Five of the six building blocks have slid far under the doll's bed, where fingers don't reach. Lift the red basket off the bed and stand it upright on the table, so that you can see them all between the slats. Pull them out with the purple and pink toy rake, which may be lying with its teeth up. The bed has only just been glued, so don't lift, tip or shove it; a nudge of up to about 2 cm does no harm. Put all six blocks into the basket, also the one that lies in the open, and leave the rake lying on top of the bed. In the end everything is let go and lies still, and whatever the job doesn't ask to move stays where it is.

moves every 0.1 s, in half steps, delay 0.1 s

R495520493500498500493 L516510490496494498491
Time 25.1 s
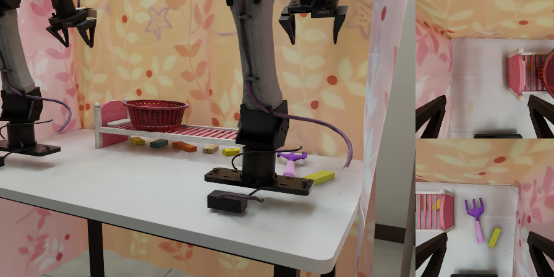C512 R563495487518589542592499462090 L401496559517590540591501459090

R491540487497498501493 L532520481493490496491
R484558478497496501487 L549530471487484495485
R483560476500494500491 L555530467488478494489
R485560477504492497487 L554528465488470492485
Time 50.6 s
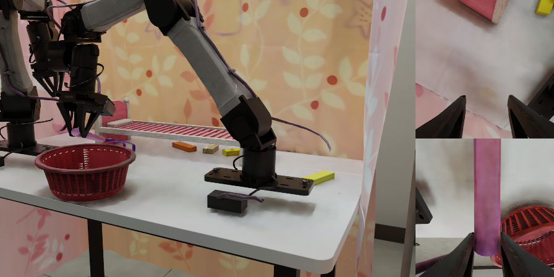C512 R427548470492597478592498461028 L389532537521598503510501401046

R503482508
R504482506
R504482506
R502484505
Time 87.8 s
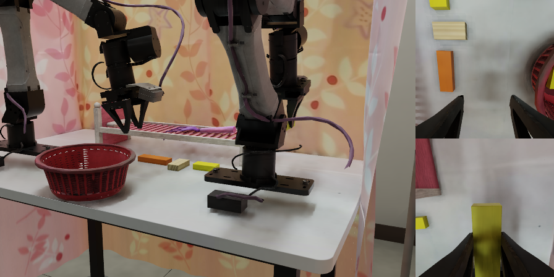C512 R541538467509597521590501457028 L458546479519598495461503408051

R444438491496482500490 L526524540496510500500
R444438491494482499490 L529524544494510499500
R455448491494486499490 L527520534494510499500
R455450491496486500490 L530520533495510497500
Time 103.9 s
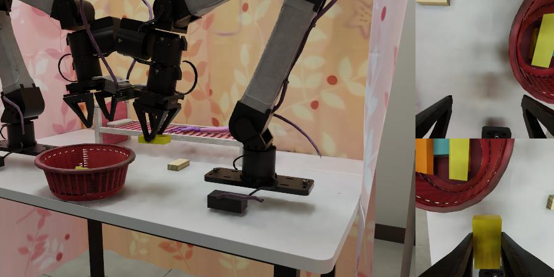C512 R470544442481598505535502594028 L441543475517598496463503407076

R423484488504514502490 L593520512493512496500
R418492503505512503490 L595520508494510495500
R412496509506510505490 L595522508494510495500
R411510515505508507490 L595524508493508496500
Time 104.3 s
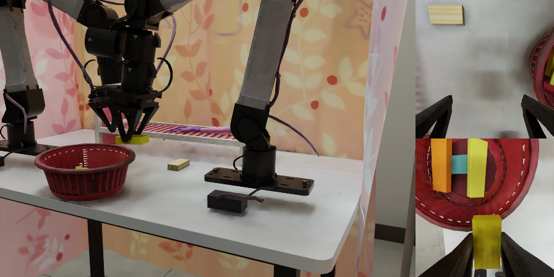C512 R460544440485599505539501592028 L455545479518598496461503408076

R412520514506506510490 L594526510493508496500
R428540513506504510490 L592528509493506496500
R443552511506502510490 L589528510493506496500
R459548510506502510490 L589532510494506499500
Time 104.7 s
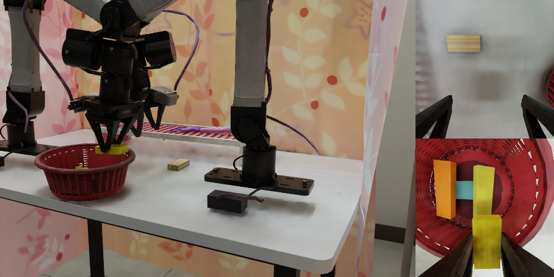C512 R450551441484599505540501592028 L469548481519598495460503409076

R474542507505502507490 L583536509494504499500
R484528505506502505490 L558532505494504499500
R486516506506502505490 L541538503493504501500
R490512506506502505490 L531542500493504501500
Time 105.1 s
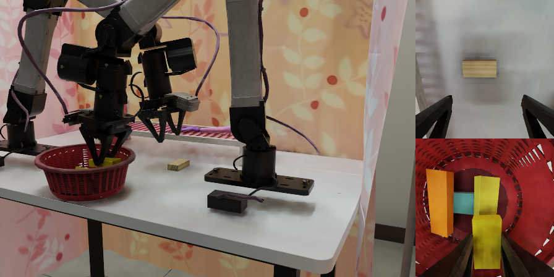C512 R448557442482598506540502592028 L479552483519598495459503409076

R493512505505502503490 L533546501493504501500
R497512505 L529546501493502501500
R497508505 L522534500493502501500
R498506504 L519530498494502499500
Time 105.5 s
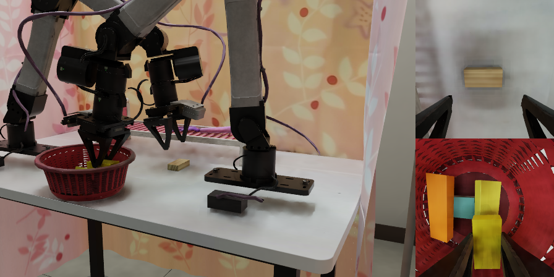C512 R447558442481598506540502592028 L482557484518598495458503409076

R500506504 L515528497494502499500
R500506504 L513534497493502501500
R500506504 L508540497495502502500
R501506503 L506542496494502504500
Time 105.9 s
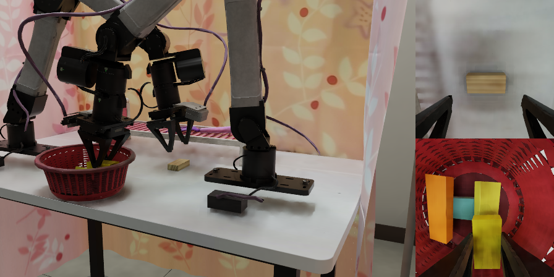C512 R447558442481598507541501591028 L484558484520598495458504409076

R499504502 L504540497494502504500
L499536497494502504500
L498532499494502504500
L496530498494502504500
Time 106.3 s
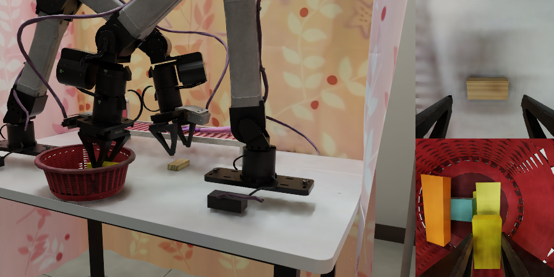C512 R447559442481598508541500591028 L485559484521598495458504409076

L492532498495502506500
L492532498495502506500
L490532497495502506500
L489528499495502506500
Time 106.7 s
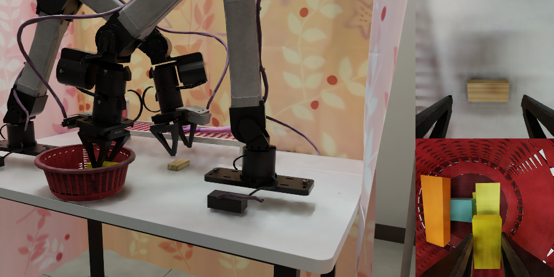C512 R447559442481598508541500591028 L485561484521598494458503409076

L492518498495502504500
L499506497
hold
hold
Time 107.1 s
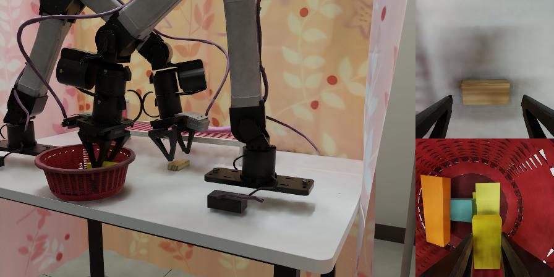C512 R447559442481598508541500591028 L484563484519598492457501410076

hold
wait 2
R500500500500500500514 L496512503500496500500
R500500500500500500514 L495526504500492500500
R500500500500500500512 L495532504500492500500
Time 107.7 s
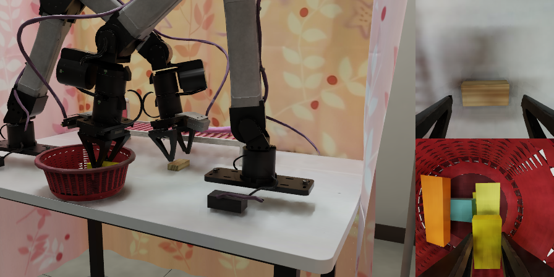C512 R447559442481598508541500591040 L484564484519598491457501410076

L498532504500494500500
R500478500 L503530504
R501456498 L507530504
R511430501499504502500 L505520503
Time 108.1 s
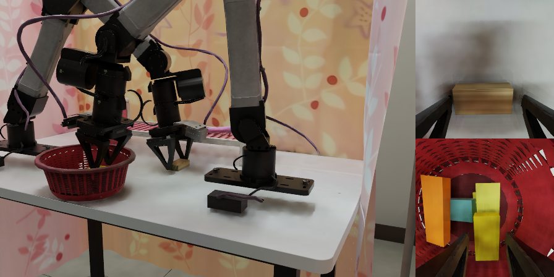C512 R447558442482598508541500591041 L483570484519598491458500409076

R520406506500506504500 L505512503
R526410506500508504500 L504510505
R542424510499512502500 L503510504
R561440513499516497500 L501510503
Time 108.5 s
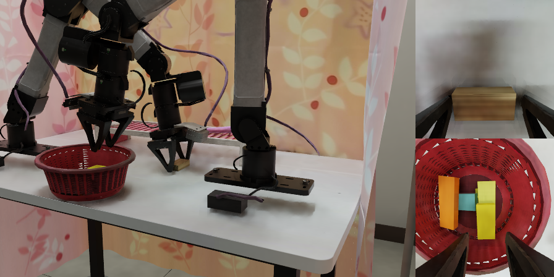C512 R449547442479597509543501590041 L484570484520598491458500409076

R577450517499522497500 L498510504
R585454519499524497500 L498510504
R590462517500524496500 L498510504501496503460
R592468518501524494500 L498510504501498503460
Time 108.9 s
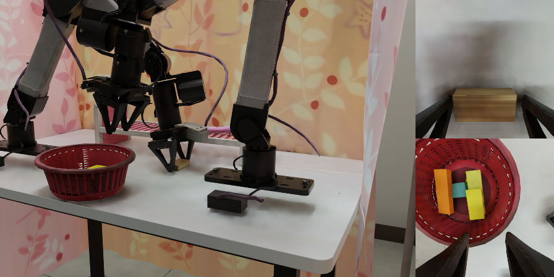C512 R459539445479597510552502586041 L484570483521597491459500409059

R587472515501522494500 L494504504503498504460
R584474516500522496500 L493504505503498504460
R574478513500518496500 L491480504503498504460
R569480510498516495500 L489456503
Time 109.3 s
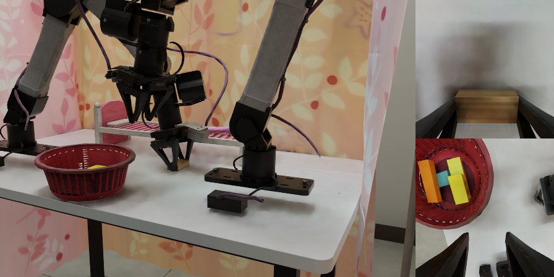C512 R470534447481597513560502580041 L484570483521597491459500409059

R557484507498514495500 L472434502
R551488506498512495500 L458410499
R539492502500508496500 L462406499
R535492502500508496500 L453412496
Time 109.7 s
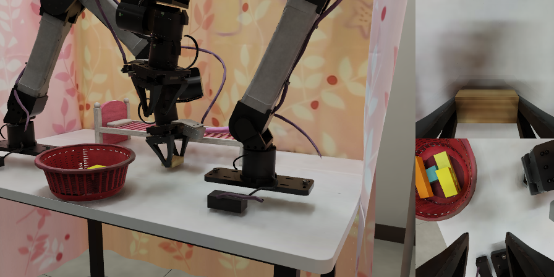C512 R476532448482598513565501576041 L480564483518598491460499408059

R532492503499508497500 L436430494
R533490506501508498500 L415444490
R533490506501508498500 L415442486
R530492502501506498500 L421438484
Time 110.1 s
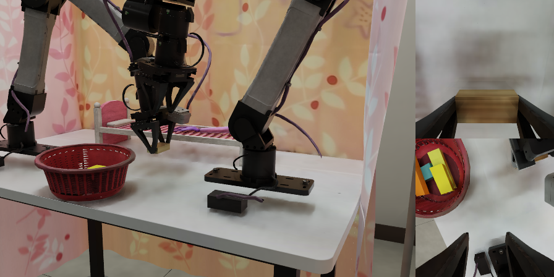C512 R478531449483598513567501574041 L469558482517598491460498408059

R530494502501506498500 L422440485
R526494502 L422442481
R525494504 L421444478
R521496502501504498500 L426446469
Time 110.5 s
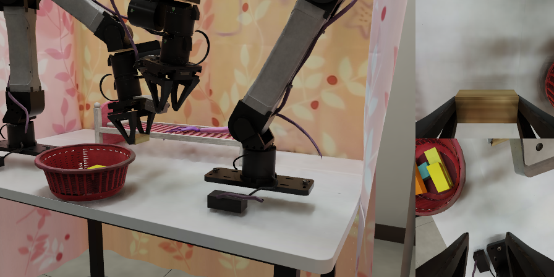C512 R481530449483598514568501573041 L457551478519598490459499409059

R517496502 L426446464
R515496501 L432448456
R513498500 L436448454
R513498502 L443450449502494501490
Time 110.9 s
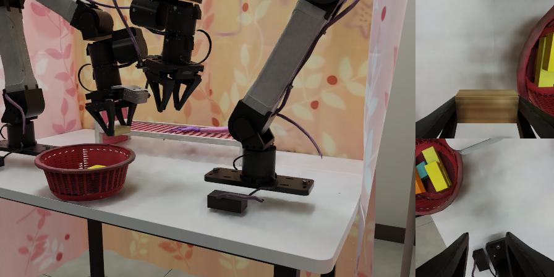C512 R481530449484598514569501573041 L448545470519598490457499410059

R513496502 L450452448502494501490
R511498501 L462448442503492499490
R509500500 L475440438503492495490
R504502500 L484436434502490492490
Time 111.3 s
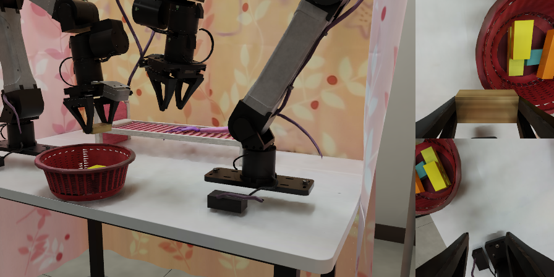C512 R483530449484598514570501572041 L441542459516598490456498410059

L485442436501490494490
L485452436504490497490
L484456438504490497490
L488480444505490496490
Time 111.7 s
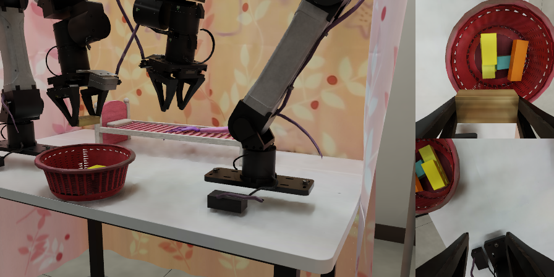C512 R483530449484598514570501572041 L438536446516598490456498410059

L488502453503490495490
L495530475503492495490
L505544487500492491490
L507534499500494491490
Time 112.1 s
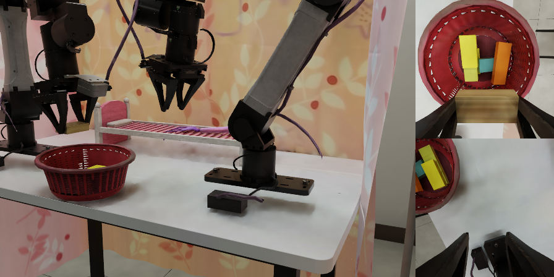C512 R483530449484598514569501572041 L435542440515599491458498409059

L510530498500496491490
L515522492499498488490
L512524495499500488490
L510522498500500491490
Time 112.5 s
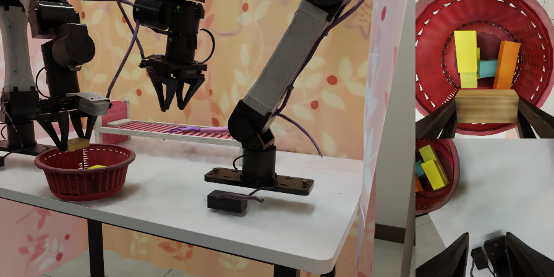C512 R483530449484598514569501572041 L436550440515599492459499409059

L511514497500500491490
L512506495500500491490
L511504497500500491490
L507504499500500491490
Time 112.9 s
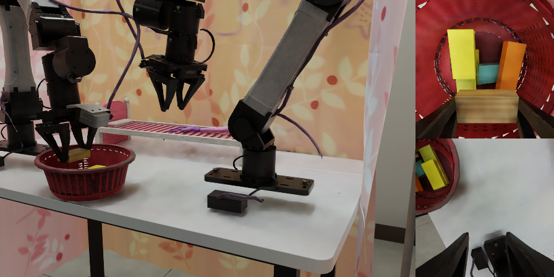C512 R483530449484598514569501572041 L436554439516598491459498409059

L506504501502500492490
L506506501502500492490
L506500501502500492490
L506494501501500494490
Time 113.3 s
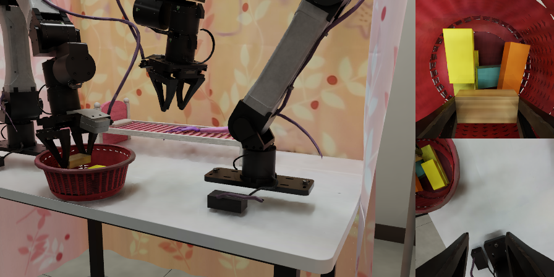C512 R483530449484598514569501572041 L436557440516598491459498409059

L506488501501500494490
L506488501501500494490
L504488502503500495490
L504488502503500495490
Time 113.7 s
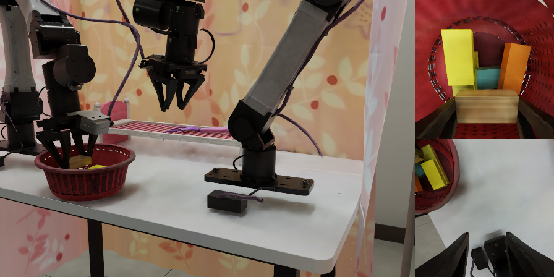C512 R483530449484598514569500572041 L436557439517598491459498409059

L504488502503500495490
L504488502
L502488501
L503488499
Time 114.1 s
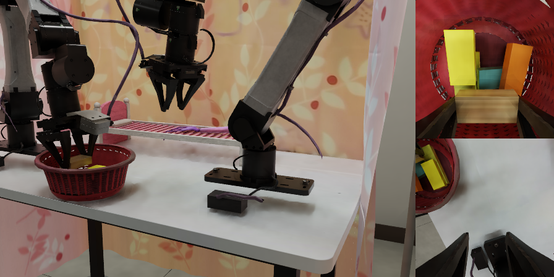C512 R483530449484598514569500572041 L436557440518598493459501409059

L502488496
L505488496
L505490494
L505494496
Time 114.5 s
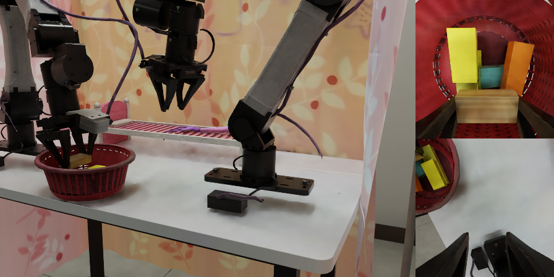C512 R483530449484598514569500572041 L436556440519598492459501409059

L502498496
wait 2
L501510498
L501522498
L501522498500500500514
L496522503502500501512
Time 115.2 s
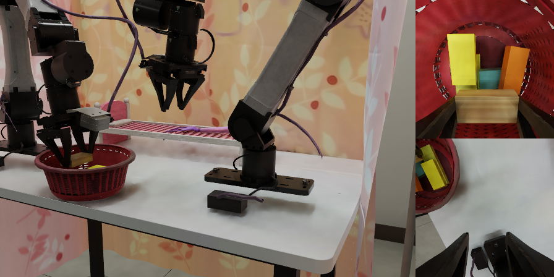C512 R483530449484598514569500572041 L438555439520597491459500409059

L494524508503500504511
L491524509504500505500
L490524511504500505500
L490524511504500505500
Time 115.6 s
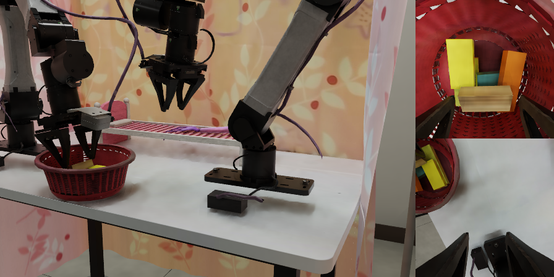C512 R483530449484598514569500572041 L438555438521597490459499409070

L491498509504500505500
L495470504
L495426506
L495386506
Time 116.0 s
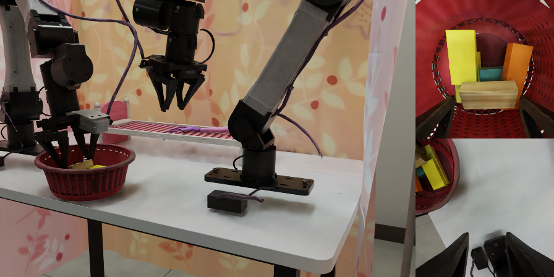C512 R483530449484598514569500572041 L437555440518598493459501409070

L487362516
L476358530
L467390539504500505500
L466420541507500508500
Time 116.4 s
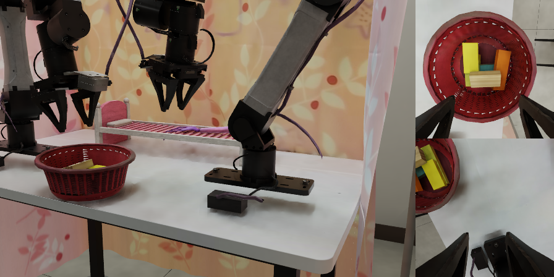C512 R483530449484598514569500572041 L437533440522597488459498409070

L472456533509500509500
L479476523506500505500
L486484513
L494486508
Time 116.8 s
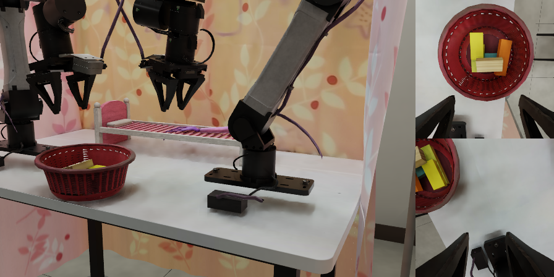C512 R483530449484598514569500572041 L433530443519598492459501409070

L497484505
L497484505
L500484504
L502488501
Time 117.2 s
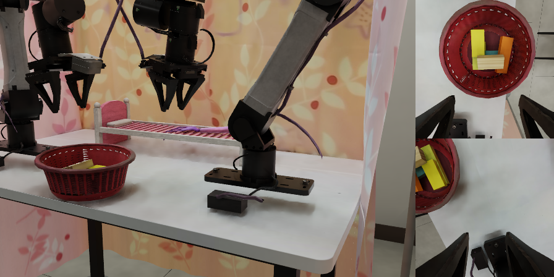C512 R483530449484598514569500572041 L433529444519598492459501409070

L503492499
hold
hold
hold
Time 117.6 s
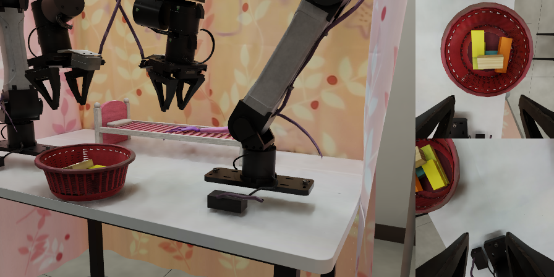C512 R483530449484598514569500572041 L433528444519598492459500409070

hold
hold
hold
hold
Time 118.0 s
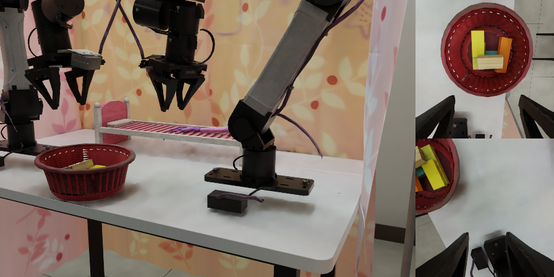C512 R483530449484598514569500572041 L433528444519598492459500409070

hold
hold
hold
hold
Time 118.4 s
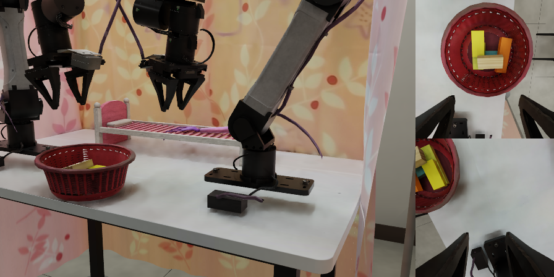C512 R483530449484598514569500572041 L433528444519598492459500409070

hold
hold
hold
hold
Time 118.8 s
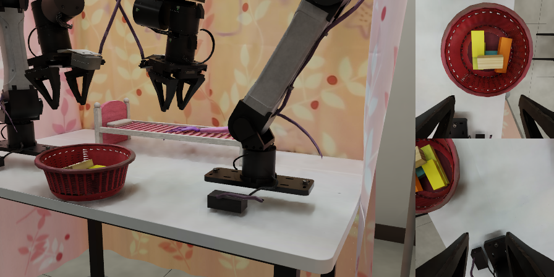C512 R483530449484598514569500572041 L433528444519598492459500409070

done
